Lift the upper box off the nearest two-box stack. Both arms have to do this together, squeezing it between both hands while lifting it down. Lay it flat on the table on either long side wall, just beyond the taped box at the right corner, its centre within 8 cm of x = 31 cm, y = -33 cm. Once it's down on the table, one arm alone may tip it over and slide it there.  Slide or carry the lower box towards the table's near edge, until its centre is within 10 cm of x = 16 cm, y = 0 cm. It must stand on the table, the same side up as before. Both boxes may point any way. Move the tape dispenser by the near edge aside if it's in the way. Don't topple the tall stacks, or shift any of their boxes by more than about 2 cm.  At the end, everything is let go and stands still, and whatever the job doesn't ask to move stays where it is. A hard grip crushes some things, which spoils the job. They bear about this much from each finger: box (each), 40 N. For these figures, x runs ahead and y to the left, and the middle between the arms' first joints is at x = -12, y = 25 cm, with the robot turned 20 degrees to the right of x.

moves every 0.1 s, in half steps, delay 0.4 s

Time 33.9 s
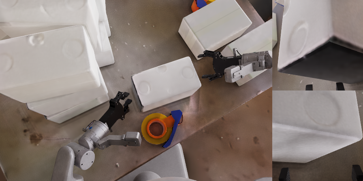C577 R559718322420559510472449581072e633654242 L492719294555538574526577442027e440702167

R500488506 L498498498
R500496502
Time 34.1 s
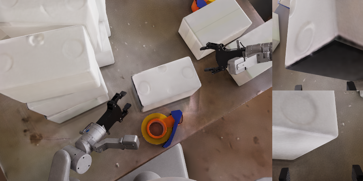C577 R559710327420559510472448581072e632655244 L490715291555538574526577442059e438700165

hold
hold
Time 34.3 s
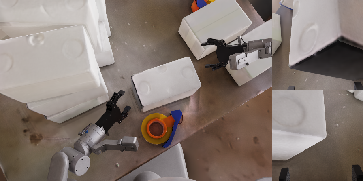C577 R559707329420559510472448581072e632655245 L490714290555538574526577442069e438700164

hold
hold
